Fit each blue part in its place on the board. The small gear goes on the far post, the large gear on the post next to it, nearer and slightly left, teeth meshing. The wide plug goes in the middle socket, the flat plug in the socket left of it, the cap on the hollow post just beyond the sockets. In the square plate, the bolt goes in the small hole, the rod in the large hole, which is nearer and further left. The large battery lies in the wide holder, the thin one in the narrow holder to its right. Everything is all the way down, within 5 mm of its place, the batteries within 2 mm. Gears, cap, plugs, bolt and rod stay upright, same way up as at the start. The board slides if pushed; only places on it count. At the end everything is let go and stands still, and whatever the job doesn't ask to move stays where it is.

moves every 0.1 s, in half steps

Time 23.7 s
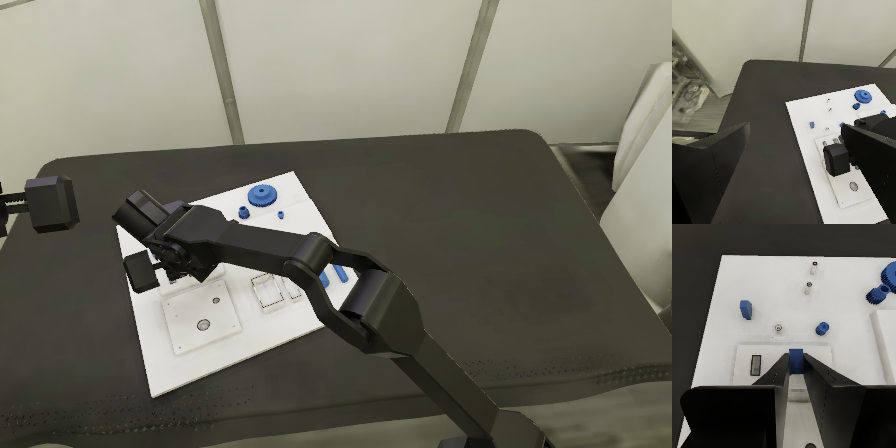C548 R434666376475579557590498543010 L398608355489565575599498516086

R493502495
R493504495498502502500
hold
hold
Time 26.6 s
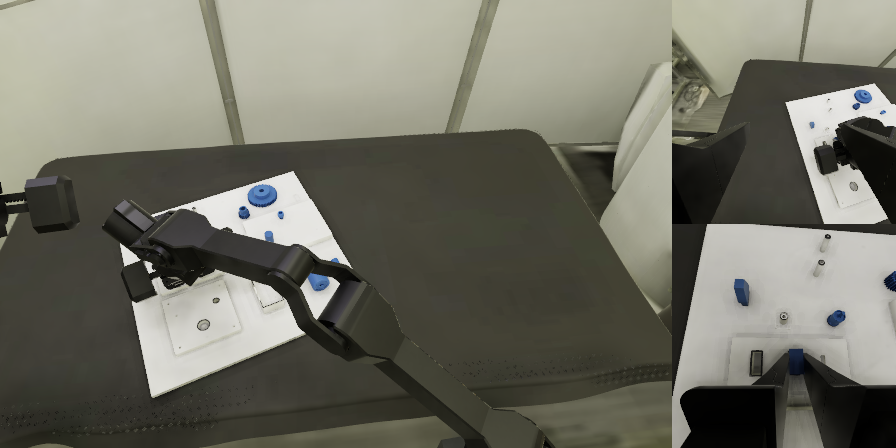C548 R432672375482583553591493542010 L398608355489565575599498516086

R500502500509500516500
R500504498506500511500
hold
hold
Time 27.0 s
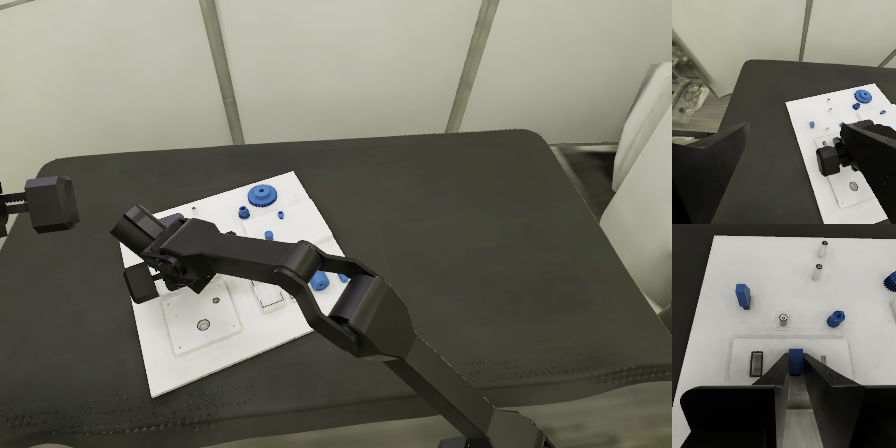C548 R432672375477579556591497541010 L398608355489565575599498516086

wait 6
R500502500500500500511
R500500500500500500511
R500502500500500500508
hold
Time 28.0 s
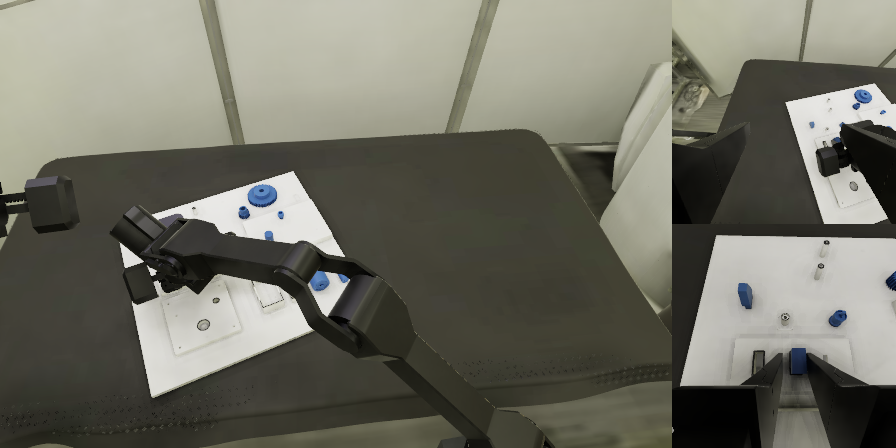C548 R432672375476579556591497542021 L398608355489565575599498516086

hold
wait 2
R502488500
R502476500
R502470500
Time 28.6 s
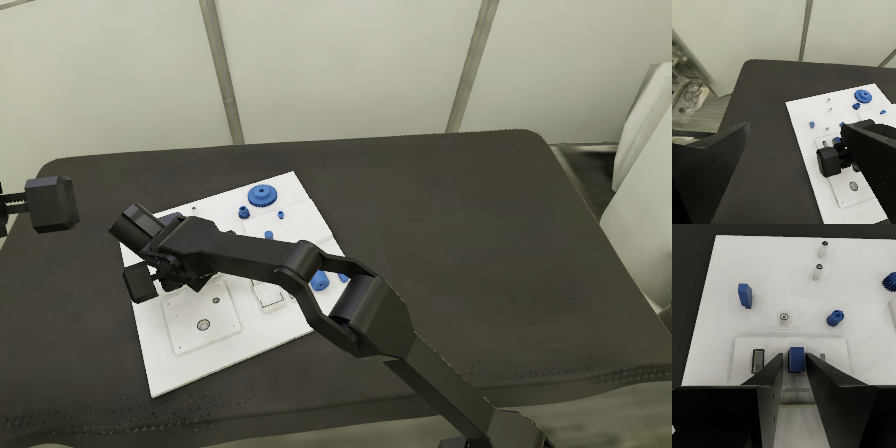C548 R432672375477580556591497542020 L398608355489565575599498516086

R500470502
R500474502
R498484502
R498490500
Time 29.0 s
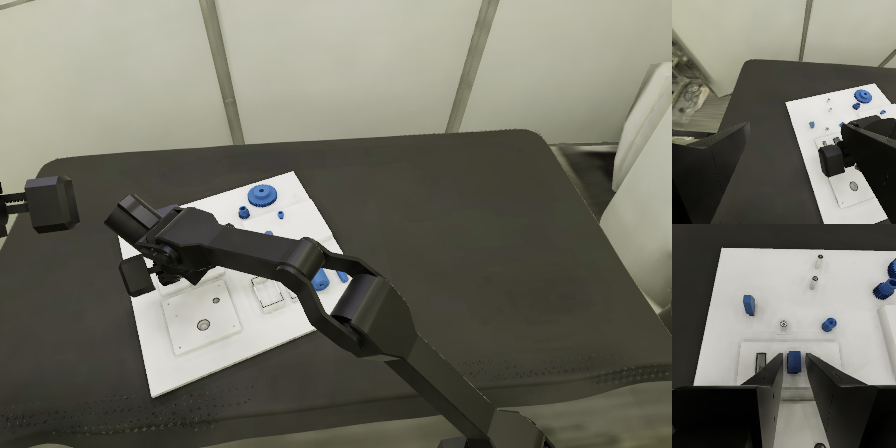C548 R432667375477580556591497542020 L398608355489565575599498516086

R500494502
hold
R498496500
hold
R498496500
R500496502
R500496502
hold
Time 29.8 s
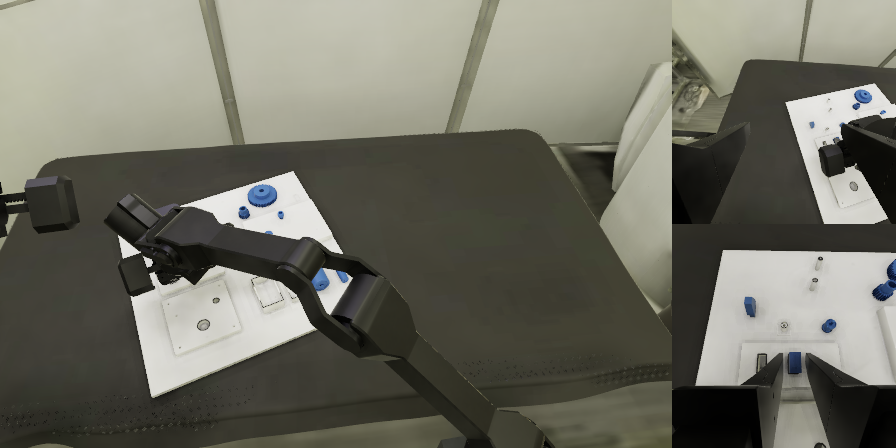C548 R432667375477580556591497542020 L398608355489565575599498516086

hold
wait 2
R500496500500500500528
R500492498500500500528
R500494498500498500515
